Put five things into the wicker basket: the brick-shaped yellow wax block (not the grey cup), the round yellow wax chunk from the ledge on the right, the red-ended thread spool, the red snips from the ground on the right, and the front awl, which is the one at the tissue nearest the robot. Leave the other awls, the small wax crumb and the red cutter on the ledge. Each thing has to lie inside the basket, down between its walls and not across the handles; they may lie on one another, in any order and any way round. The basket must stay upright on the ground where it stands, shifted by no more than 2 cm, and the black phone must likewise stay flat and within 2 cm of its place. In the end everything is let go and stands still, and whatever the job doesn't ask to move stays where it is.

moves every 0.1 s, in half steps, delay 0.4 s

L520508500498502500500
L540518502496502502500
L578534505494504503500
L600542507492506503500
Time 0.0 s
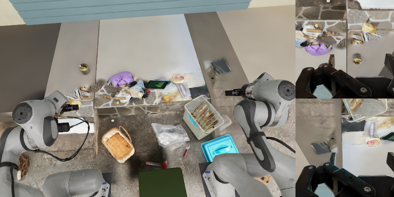C561 R611702371496586551400501492087e606664220 L391704353497586551400500495087e414664203

L618550509492508503493
L622552509492508503493
L624554508490508503492
L622554505490508503500
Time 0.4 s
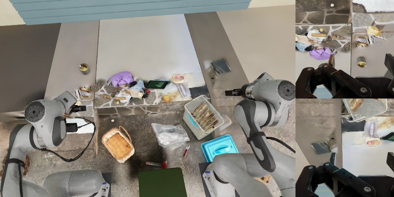C561 R611702371496586551400501492087e606664220 L402709354497588548400498498087e413663204

L622552505490508503495
L623552501490508503500
L621554497490508501495
L621556495490510501500
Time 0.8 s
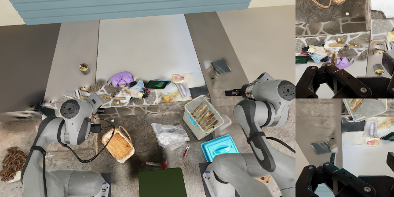C561 R611702371496586551400501492087e606664220 L427720355498591541400495505079e411657210

L622556491490510503495
L622556491490508503500
L622556487490508501494
L618558485490508501500
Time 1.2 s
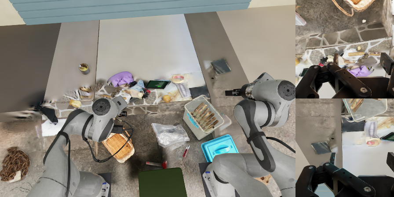C561 R611702371496586551400501492087e606664220 L453731354498594534401494512074e412647223

L615558482492508503493
L617558483492510503500
L617560479490510501495
L615560476490508501500
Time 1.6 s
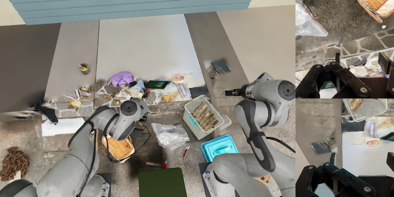C561 R611702371496586551400501492087e606664220 L478744351499596527402494520067e418640241

L614560472490508501495
L614560470492508501500
L614562468490510503495
L614560468490510503500
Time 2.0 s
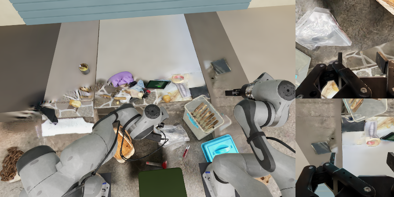C561 R611702371496586551400501492087e606664220 L503756345500598519404494528061e425638263

L614558468492508501495
L612558468492508501500
L608566468492510501494
L606574471490510501500
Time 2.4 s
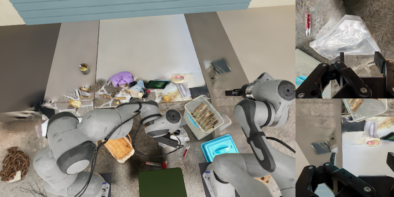C561 R611702371496586551400501492087e606664220 L527769338501599511407496535055e432644293

L591590476492508501495
L579602480494508501500
L556618488
L539626492
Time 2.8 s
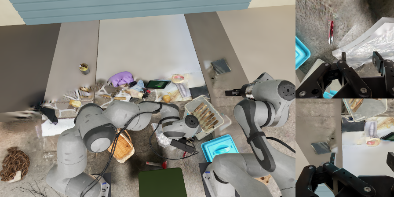C561 R611702371496586551400501492087e606664220 L550783330501600504409499542049e447660310

L520622498
L512616501
L506594505
L504580502
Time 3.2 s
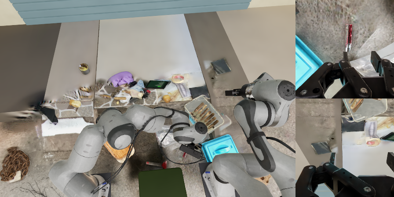C561 R611702371496586551400501492087e606664220 L563806326500600500411500546045e462679315

L504550502
L504536500
L504514500
L504506500
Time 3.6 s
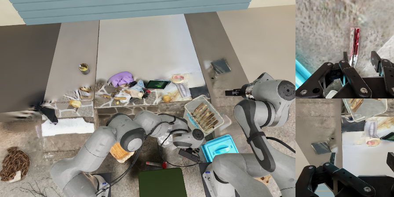C561 R611702371496586551400501492087e606664220 L565829326500600500411500546045e470694316

hold
hold
hold
hold
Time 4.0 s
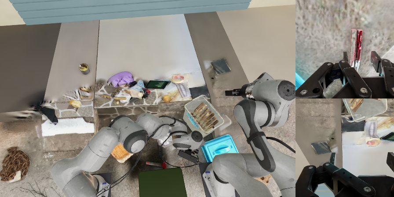C561 R611702371496586551400501492087e606664220 L565835326501600500411500546045e472699316

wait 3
L500518498
L500536496500502500500
L502542496500502500460
L504532500500502500460
L504510504500500500460
L502502502500500500469
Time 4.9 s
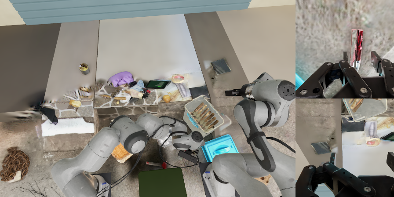C561 R611702371496586551400501492087e606664220 L565837325500600500411500546045e472700316

L500500500500500500478
L498500498500500500478
L500500498498500500478
hold
